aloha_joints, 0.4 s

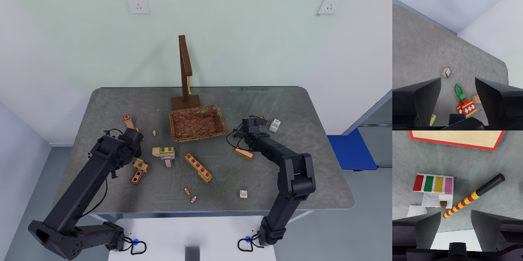R joints 7 106 67 -11 24 22, 468 -307 76, 61 -28 -74, 41 91 0, 42. L joints -24 76 80 -83 -49 51, 273 328 264, 40 65 -65, 80 10 59, 46. Camera -92 -8 955, 56 -2 -83, -3 -100 1
[-0.424, 1.320, 1.399, -1.440, -0.856, 0.895, 0.52, 0.123, 1.856, 1.165, -0.200, 0.424, 0.392, 0.48]

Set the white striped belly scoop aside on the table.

[-0.424, 1.320, 1.399, -1.440, -0.856, 0.895, 0.53, 0.106, 1.869, 1.135, -0.146, 0.475, 0.427, 0.47]
